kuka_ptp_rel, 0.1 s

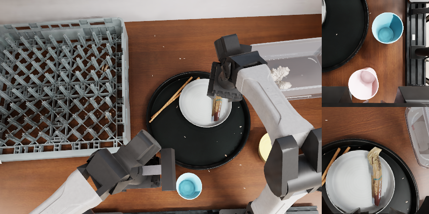R joints 12 107 87 -55 7 23, 364 -169 120, 28 -6 -96, -21 -98 0, 50. L joints -49 65 57 -65 10 40, 128 95 158, 5 -32 -95, -100 0 -5, 20. Camera 37 17 902, 36 1 -93, -3 -100 -2

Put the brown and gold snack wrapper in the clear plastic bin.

R: PTP_REL {A1 -0.40, A2 1.74, A3 -0.21, A4 1.86, A5 -0.76, A6 -0.58}
R: GRIP(49.6)
L: GRIP(20.0)
